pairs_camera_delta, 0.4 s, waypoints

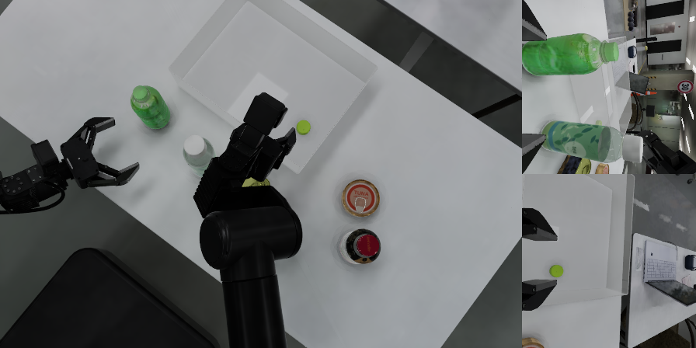R 27 -81 881, 41 -47 78, 83 54 -11, 46. L -257 -62 968, 83 -43 34, 50 85 -16, 96. Camera 1027, 0 -18 -98

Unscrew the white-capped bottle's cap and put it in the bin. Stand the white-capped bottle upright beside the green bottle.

R: position x=-111 y=+29 z=-52 rotation rx=-3.6 ry=-2.6 rz=-0.1 grip=+1 | L: position x=+52 y=+35 z=-10 rotation rx=+0.1 ry=+4.0 rz=+20.4 grip=+1
